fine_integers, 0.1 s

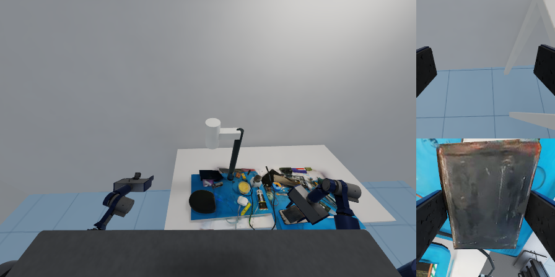R 368 -471 58, 0 0 -100, -93 -36 0, 69. L 560 389 96, 72 1 -69, 0 -100 -2, 86. Base. Camera 114 -2 844, 73 0 -68, 0 -100 0
36790,-47065,5849,25848,-17805,-40,6864,55994,38877,9618,-28734,56,-12296,8600,0,0,0

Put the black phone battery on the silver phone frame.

36852,-47016,5718,25635,-18145,15,5743,55991,38886,9618,-28731,56,-12317,8600,-4,-3,-1
